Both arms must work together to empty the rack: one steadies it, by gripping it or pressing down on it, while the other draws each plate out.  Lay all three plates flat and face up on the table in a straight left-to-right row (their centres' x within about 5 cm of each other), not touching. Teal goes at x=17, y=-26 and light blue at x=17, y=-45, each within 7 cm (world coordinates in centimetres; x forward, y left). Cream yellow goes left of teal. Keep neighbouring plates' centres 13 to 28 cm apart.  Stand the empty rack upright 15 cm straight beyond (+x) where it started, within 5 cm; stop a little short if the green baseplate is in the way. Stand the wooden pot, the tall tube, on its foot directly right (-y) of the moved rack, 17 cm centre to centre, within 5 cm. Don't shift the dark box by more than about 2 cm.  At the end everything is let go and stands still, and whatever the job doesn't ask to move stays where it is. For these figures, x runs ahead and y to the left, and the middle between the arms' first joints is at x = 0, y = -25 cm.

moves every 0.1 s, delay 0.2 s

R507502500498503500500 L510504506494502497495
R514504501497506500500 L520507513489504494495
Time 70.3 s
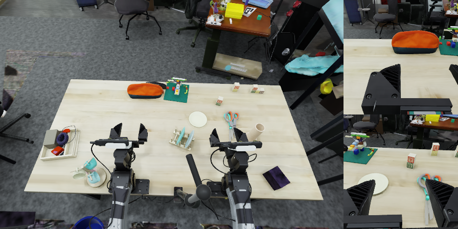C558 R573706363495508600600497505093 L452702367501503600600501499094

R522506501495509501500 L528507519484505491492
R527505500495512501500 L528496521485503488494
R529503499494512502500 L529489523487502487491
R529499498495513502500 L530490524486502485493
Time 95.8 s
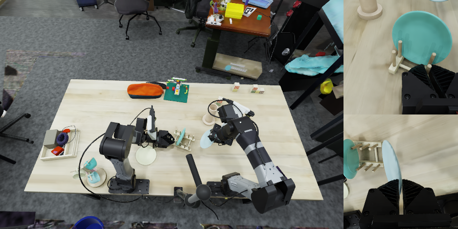C558 R558710347484596521590523462005 L509737359594535506506500400007

R506535485501477527496 L495509502499497504495
R504536487503476528496 L495509502499497504495
R496526491504479522496 L495510502499497504495
R497525491506480522496 L495510502499497504495
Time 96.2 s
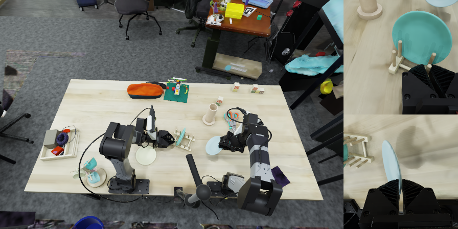C558 R569721342463592517586540468005 L509737359594535506506500400007

R502527492506482524496 L495510502498497504495
R500525491503486521496 L495510502498497504495
R498523490504486520496 L495509502499497504495
R499519492506488518496 L495509502499497504495
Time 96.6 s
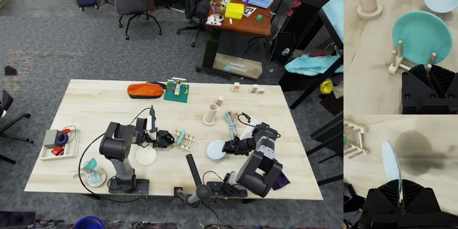C558 R574730340444582512580557480005 L509737359594535506506500400007

R499517493504491517496 L495510502498497504495
R498515495504492515496 L495510502499497504495
R497513497504494513496 L495509502499497504495
R497509499503496511496 L495509502499497504495
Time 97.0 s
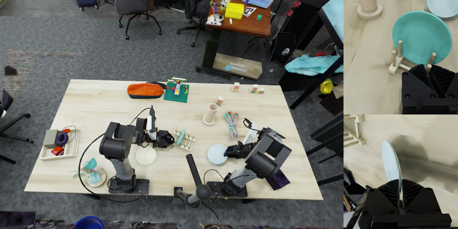C558 R576736337432573507572568489005 L509737359594535506506500400007

R496508502503498507496 L495510502499497504495
R496509504503499505496 L495510502498497504495
R496510503502500505496 L495510502498497504495
R494510501500501506496 L495510502499497504495
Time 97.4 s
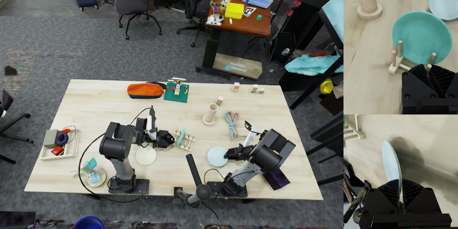C558 R577740336428569505569572494005 L509737359594535506506500400007

R493507501500502506496 L495509502499497504495
R492505500499502506496 L495510502498497504495
R492504499499501505496 L495510502499497504495
R492507499499501505514 L495510502499497504495
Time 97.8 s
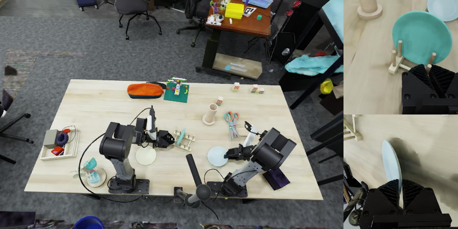C558 R578741336427568505568573495005 L509737359594535506506500400007

R493511499499501505512 L495510502498497504495
R492511498499501505508 L495510502498497504495
R490507496498501506500 L495510502499497504495
R489504495497501506500 L495509502499497504495
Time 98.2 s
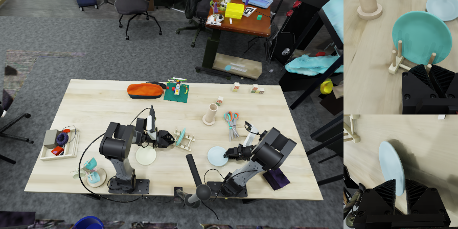C558 R578743337428569506569572496016 L509737359594535506506500400007

R488504495497501507500 L495510502498497504495
R488504495497501507500 L495510502499497504495
R489504495497501506500 L495509502499497504495
R490502496498501505500 L495509502498497504495
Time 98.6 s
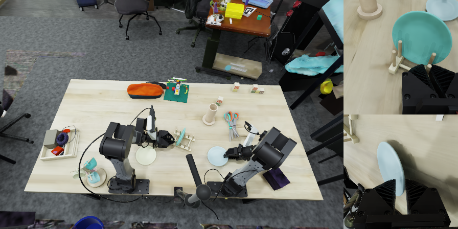C558 R578744337427569506568573496016 L509737359594535506506500400007

R494501499500501503500 L495509502499497504495
R496500500 L495510502499497504495
R498500500 L495510502498497504495
L495510502498497504495
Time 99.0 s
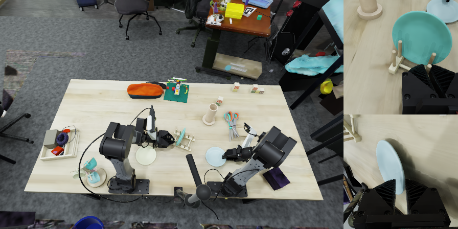C558 R576744336425566506566575494016 L509737359594535506506500400007

L495509502499497504495
L495509502499497504495
R510501499 L495510502499497504495
R520502498 L495510502499497504495
R522489499500502495500 L495510502498497504495
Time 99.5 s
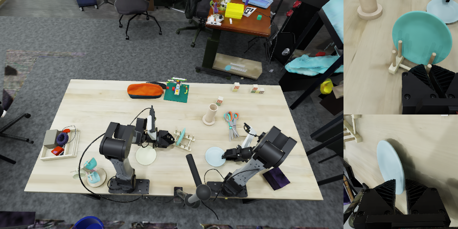C558 R576744336424565506565576494016 L509737359594535506506500400007

R522476501500503488500 L495510502498497504495
R512463504501504480500 L495510502499497504495
R507455508501507475500 L495510502499497504495
R493460512499509475504 L495510502498497504495
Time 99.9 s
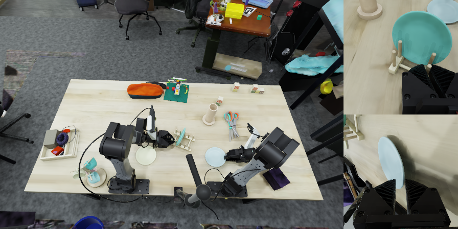C558 R578741335425566507566575491016 L509737359594535506506500400007

R482469514497511477500 L495510502498497504495
R482479512495513483500 L495510502499497504495
R480483511494516484500 L495509502499497504495
R476485510494517484500 L495510502498497504495
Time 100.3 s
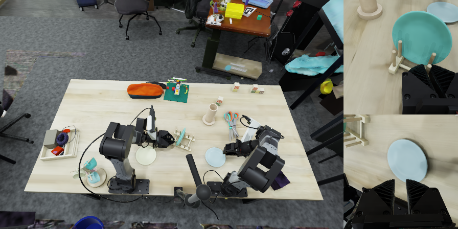C558 R574728339444582512582557493020 L509737359594535506506500400007

R476484510495516484500 L495510502498497504495
R477483511496519484500 L495509502499497504495
R478481515497520482500 L495509502499497504495
R481478519500520482500 L495510502499497504495
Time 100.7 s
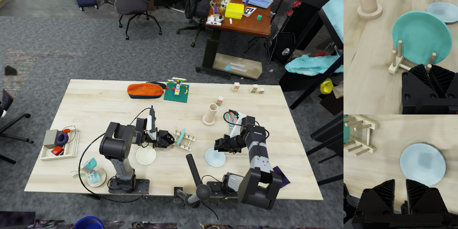C558 R562725341457589511589544488020 L509737359594535506506500400007

R482476523503522480505 L495510502498497504495
R481477525504522479505 L495510502498497504495
R484479525504521481500 L495509502499497504495
R484481526505521480500 L495509502499497504495
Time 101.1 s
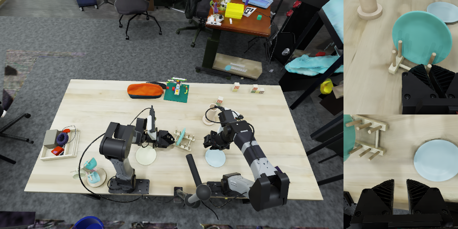C558 R550721343472596509594529482023 L509737359594535506506500400007

R481480526506520479500 L495510502498497504495
R483481526507518482500 L495510502498497504495
R481481527509517484500 L495509502499497504495
R478481528509516484500 L495509502499497504495
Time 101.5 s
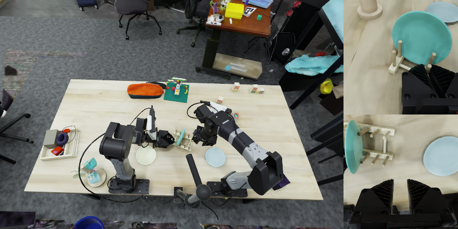C558 R538717348495600508596508472024 L509737359594535506506500400007

R474482528510514485500 L495510502499497504495
R482485525510512488500 L495509502499497504495
R487486522510511490500 L495510502498497504495
R488485521510510491500 L495510502498497504495
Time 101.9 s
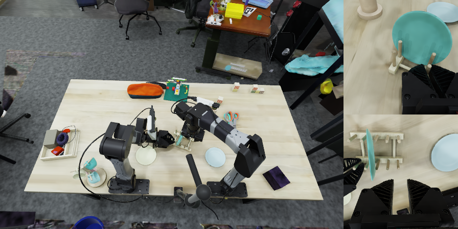C558 R529716352511599507593493464024 L509737359594535506506500400007

R486487521509508492500 L495509502499497504495
R489489519509507493500 L495509502499497504495
R492489517509506494500 L495510502498497504495
R494488516509505494500 L495510502498497504495
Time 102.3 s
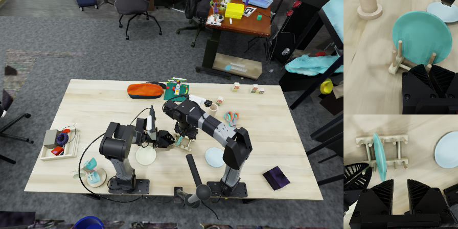C558 R525715354518598507590486459024 L509737359594535506506500400007

R494488516509505495500 L495509502499497504495
R494489515508504495500 L495509502499497504495
R494489515508504495500 L495509502498497504495
R495490514508503496500 L495510502499497504495
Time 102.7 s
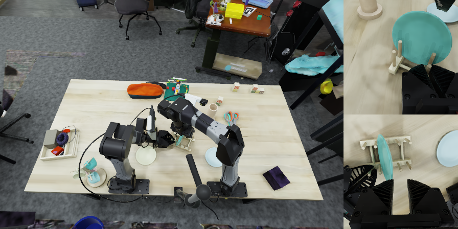C558 R522715356523597507588482457024 L509737359594535506506500400007

R498490513508503497500 L495509502499497504495
R501490512508503498500 L495510502498497504495
R502489512508502498500 L495510502498497504495
R502489511508502498500 L495509502499497504495
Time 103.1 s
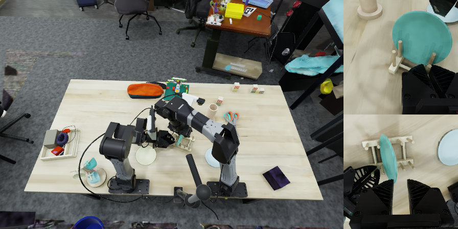C558 R520715357526596507587480455024 L509737359594535506506500400007

R502489511507502498500 L495509502499498504495
R502492509506501498500 L495509502499497504495
R502495507504501499500 L495509503499497503495
R501498503 L495509503499497504495
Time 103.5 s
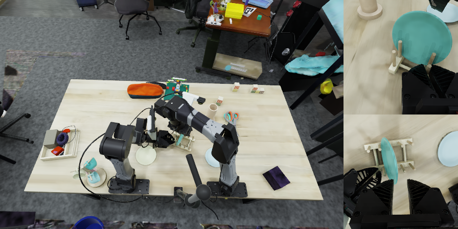C558 R520713358526596511586481453024 L509737359594535506506500400007

R500499502 L495510502498497504495
L495509502499498504495
L495509502499497504495
L495509503499497504495
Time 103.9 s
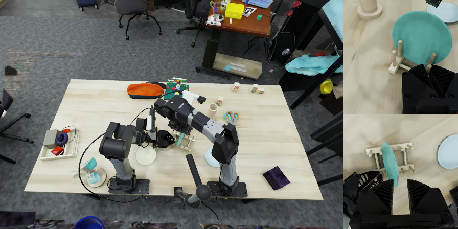C558 R521712360527595513586482452024 L509737359594535506506500400007

L495509502499497504495
R497510496499499497500 L495510502499497504495
R494518493498499494500 L495510502498497504495
R496524493497500494500 L495510502498497504495
R500526495498500496500 L495509502499497504495
R507524498 L495510502499497504495
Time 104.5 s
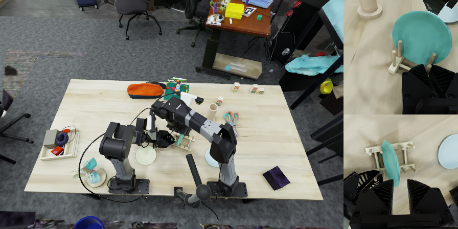C558 R519715359530594512586479453024 L509737359594535506506500400007

R511523498 L495510502499497504495
R511515498 L495510502498497504495
R509507498 L495509502498497504495
R507502499 L495509502499497504495
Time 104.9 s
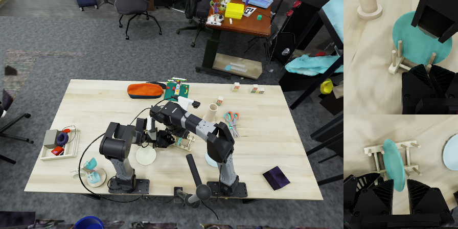C558 R519723358532594511585476454024 L509737359594535506506500400007

R507501499 L495509502499497504495
R507501499500501499476 L495510502498497504495
R506500499500501500476 L495509502499497504495
R504498500500501500494 L495509502499497504495
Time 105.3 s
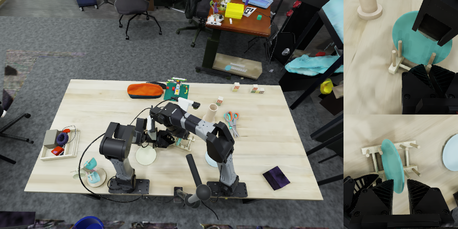C558 R519724358533594511585475454015 L509737359594535506506500400007

R503498500 L495510502498497504495
R502498500 L495510502498497504495
R502498501 L495509502499497504495
R502498501 L495509502499498504495
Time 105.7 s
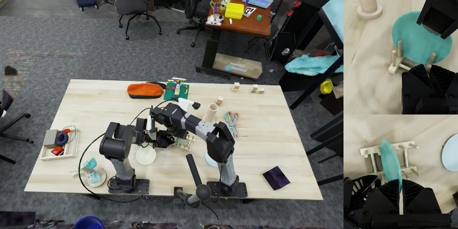C558 R520724358533594511585475454005 L509737359594535506506500400007

R501498500 L495509502499497504495
R502489500 L495509503499497504495
R503479499 L495509503499497504495
R504468499502499503496 L495509502499498504495
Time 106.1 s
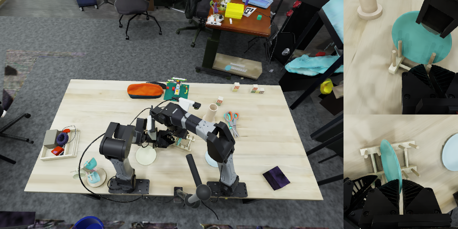C558 R520724358533594510585475453005 L509737359594535506506500400007

R506460500504499505496 L495510502499497504495
R509451500506499509496 L495509503499497504495
R509444499507499513496 L494510503498497504495
R502459501505499511497 L494510503499497504495
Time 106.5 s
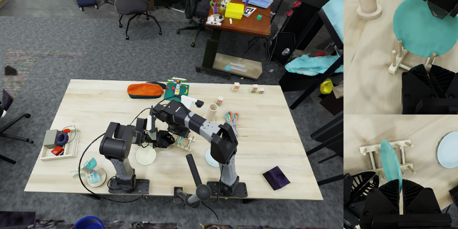C558 R522716357530595511585478452005 L509737358594535505506500400007

R495476501503498508497 L494509503499497504495
R491493499500497504497 L495509503499497504495
R491499499499497502497 L495509503499497504495
R491499499499498502497 L495509503499497504495
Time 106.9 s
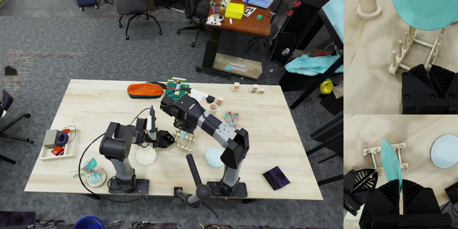C558 R526704357523596517586488450004 L509737358594535505506500400007

R491499499499498502497 L495509503499497504495
R491499499499498502497 L495509503499497504495
R493500499 L495509503499497504495
R495502499 L494509503499497504495
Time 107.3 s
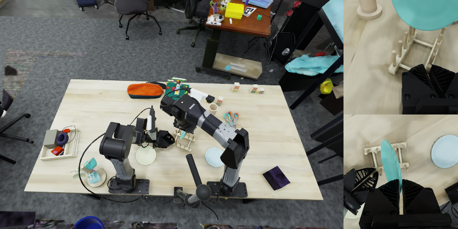C558 R525704357521596517587489451004 L509737358594535505506500400007

R497503499 L494509503499497504495
R498503499 L495509503499497504495
R498502499 L495509503499497503495
L495509504499497504495
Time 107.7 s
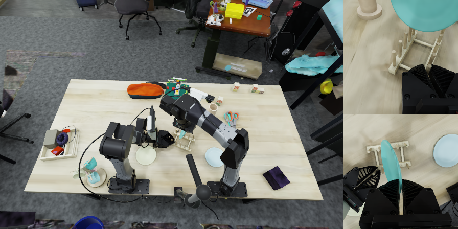C558 R524704357520596516587490452004 L509737358594535505506500400007

L495509503499497504495
L495509503499497504495
L495509503499497504495
R504497489500498506497 L495499509499497504495
